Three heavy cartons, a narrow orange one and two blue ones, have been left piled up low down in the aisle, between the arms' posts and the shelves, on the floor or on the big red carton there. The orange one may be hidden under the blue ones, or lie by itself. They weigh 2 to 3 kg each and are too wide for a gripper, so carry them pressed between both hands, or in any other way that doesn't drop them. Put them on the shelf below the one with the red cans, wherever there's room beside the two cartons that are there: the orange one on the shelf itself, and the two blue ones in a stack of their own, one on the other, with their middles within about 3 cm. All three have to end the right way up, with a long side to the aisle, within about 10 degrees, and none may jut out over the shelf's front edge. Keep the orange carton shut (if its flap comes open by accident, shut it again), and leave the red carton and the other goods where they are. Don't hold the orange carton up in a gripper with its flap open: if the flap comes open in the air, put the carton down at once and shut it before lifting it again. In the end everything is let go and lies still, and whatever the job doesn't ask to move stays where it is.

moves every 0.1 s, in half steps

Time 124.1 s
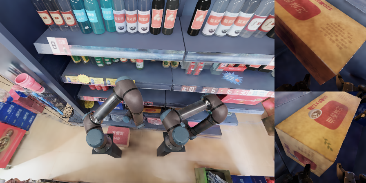C557 R560813406449518584451414488054 L492812417535546581428569492053

R516498468 L485482476
R517498462 L484480470
R523494445 L480472456
R529492430498498500500 L475464443
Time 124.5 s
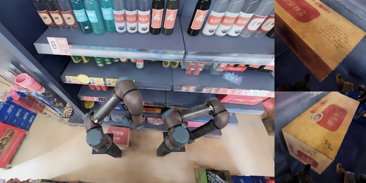C557 R563813401449518584450414488054 L490810413535546581428569492053

R537490413498496500500 L469456429
R542488400496494499500 L466450420
R540488402496494499500 L466452422
R537488407496494499500 L467454428
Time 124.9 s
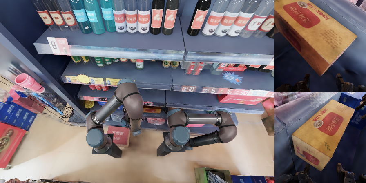C557 R568813390447520583450414489054 L486805404535546581428569492053

R529490426 L473464443
R521492443 L478472456
R514494464 L485480474
R505496479 L490488485
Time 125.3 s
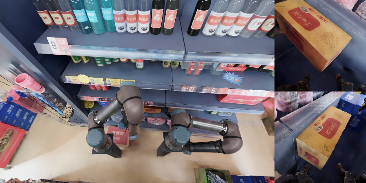C557 R571812383446521582450414489054 L484802398535546582428569492053

R502496488 L495492493
R499496494 L498494496
R500498498 L498496498
R498498498
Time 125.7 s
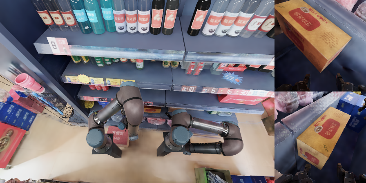C557 R571812382446521582450414489054 L483801398535546582428569492053

hold
hold
hold
hold
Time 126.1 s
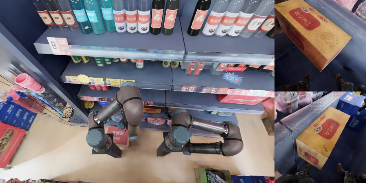C557 R571811382446521582450414489054 L483801398535546582429569492053

hold
hold
hold
hold
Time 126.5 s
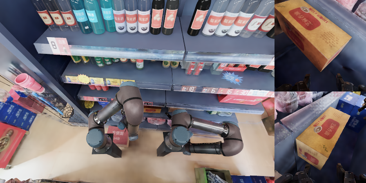C557 R571811382446521582450414489054 L483801398535546582429569492053

hold
hold
hold
hold
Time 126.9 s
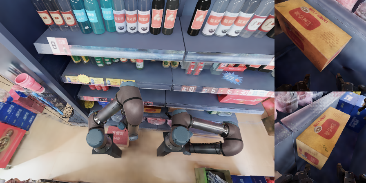C557 R571811382446521582450414489054 L483801398535546582428569492053

hold
hold
hold
hold
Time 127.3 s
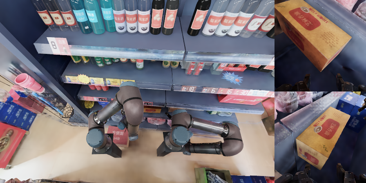C557 R571811382446521582450414489054 L483801398535546582428569492053

done
